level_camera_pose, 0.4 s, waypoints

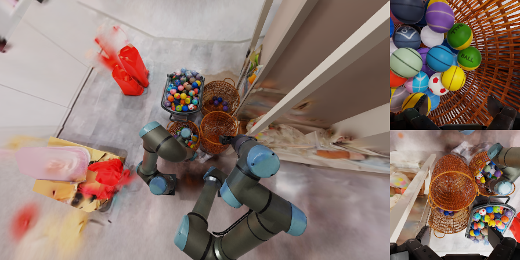R 175 636 181, 0 88 48, -100 -1 3, 88. L -75 1279 411, 1 94 33, -18 -33 93, 88. Camera 1553, -1 95 32, 100 1 0
R544659295500588548400499503088 L481820353501594533482467593088

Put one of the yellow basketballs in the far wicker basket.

L478833355503594533481468593088
